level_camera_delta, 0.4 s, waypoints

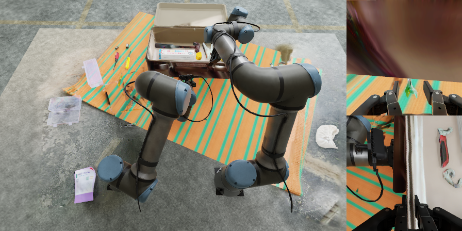R 217 848 815, -34 92 -16, 5 19 98, 16. L 62 1018 820, -5 53 85, 100 0 6, 50. Camera 1034, -1 88 48, 100 1 0

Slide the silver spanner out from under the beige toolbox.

R499497501500500500484 L500505502499501500499
